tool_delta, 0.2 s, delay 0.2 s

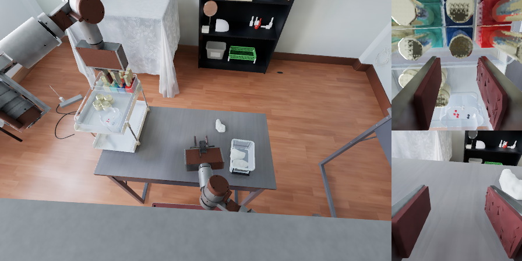R 23 732 415, -7 31 95, 100 0 7, 45. L -331 536 581, 0 100 0, 99 0 -15, 29. Base. Head 3 58. Camera 790, 0 85 53, 100 0 0

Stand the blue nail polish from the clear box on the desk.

R496502508500500500499 L500500500500500500499 B500500500
